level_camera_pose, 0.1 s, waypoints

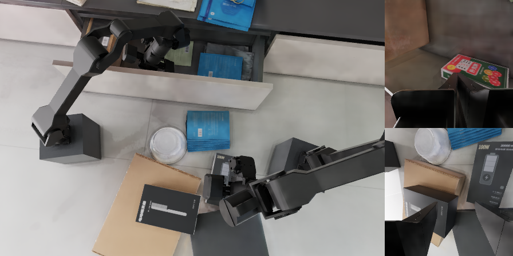R 92 719 2, -42 90 11, 90 43 -7, 49. L -180 843 414, -55 81 -18, 83 55 -8, 0. Camera 970, 1 97 23, 100 -1 0
R523680250458590511590543493049 L455711354445581482583555492000

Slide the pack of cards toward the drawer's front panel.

R523680251459590511591542493050 L458711353448583481585552492000
